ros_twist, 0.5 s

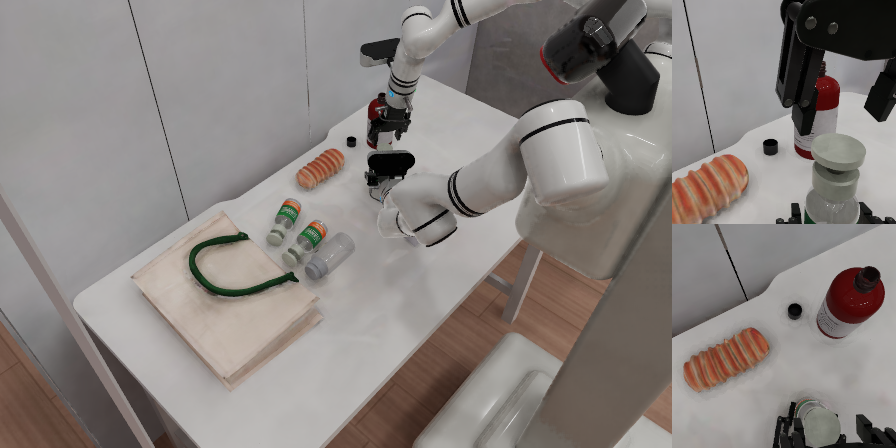R 460 -56 152, 26 -12 -96, -44 -90 -1, 52. L 458 -51 46, 65 -63 -42, -69 -72 0, 53. Camera -168 789 974, 47 -50 -73, -73 -68 0

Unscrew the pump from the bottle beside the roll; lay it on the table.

right_twist: {linear: {x: -0.001, y: 0.000, z: -0.041}, angular: {x: 0.00, y: 0.00, z: 0.00}}
right_gripper: {position: 0.051}
left_twist: {linear: {x: 0.001, y: -0.001, z: 0.002}, angular: {x: 0.00, y: 0.00, z: 0.00}}
left_gripper: {position: 0.055}
